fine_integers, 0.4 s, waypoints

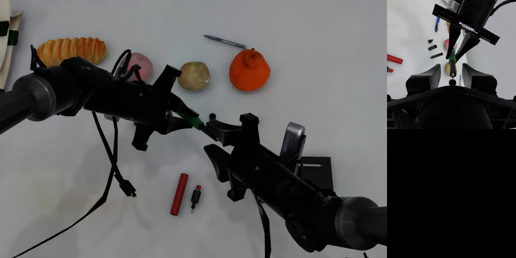R 303 -11 181, 70 58 -42, 58 -11 80, 37. L 355 36 155, 14 -69 -71, -71 43 -56, 14. Camera -1 6 841, 44 2 -90, 0 -100 -3
30290,-1061,18114,15579,19378,15509,3703,35528,3632,15464,11404,-25169,11040,1436

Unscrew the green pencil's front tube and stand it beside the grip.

31108,-489,17802,15690,19294,15555,0,35529,3632,15472,11403,-25169,11043,0
